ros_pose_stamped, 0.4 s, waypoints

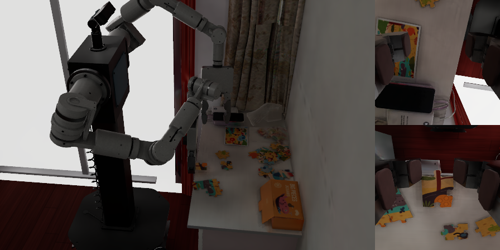R 406 -68 18, 0 0 -100, 2 100 0, 49. L 500 182 121, 2 -20 -98, -99 -13 1, 102. Camera 539 -1560 1284, -9 82 -56, 99 10 0
right_pose: {position: {x: 0.4063, y: -0.0677, z: 0.0185}, orientation: {x: -0.008, y: -1.000, z: -0.002, w: 0.002}}
right_gripper: {position: 0.0487}
left_pose: {position: {x: 0.4998, y: 0.1818, z: 0.1210}, orientation: {x: 0.749, y: -0.655, z: 0.073, w: 0.069}}
left_gripper: {position: 0.1015}

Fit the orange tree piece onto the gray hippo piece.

right_pose: {position: {x: 0.4148, y: -0.0695, z: 0.0276}, orientation: {x: -0.066, y: -0.998, z: -0.003, w: -0.002}}
right_gripper: {position: 0.0480}
left_pose: {position: {x: 0.5019, y: 0.1805, z: 0.1227}, orientation: {x: 0.748, y: -0.655, z: 0.075, w: 0.069}}
left_gripper: {position: 0.1012}
